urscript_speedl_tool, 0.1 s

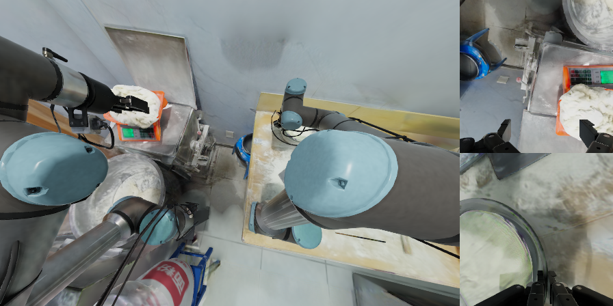R 326 663 447, 21 98 3, -97 21 -13, 8. L -317 342 300, 1 89 46, -100 0 1, 87. Camera 754, 0 92 39, 100 0 0

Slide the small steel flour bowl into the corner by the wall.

speedl(in_tool([-0.021, 0.056, -0.012, 0.00, 0.00, 0.00]), a=5) # right
rq_move(255) # right
speedl(in_tool([0.000, 0.000, 0.000, 0.00, 0.00, 0.00]), a=5) # left
rq_move(0) # left
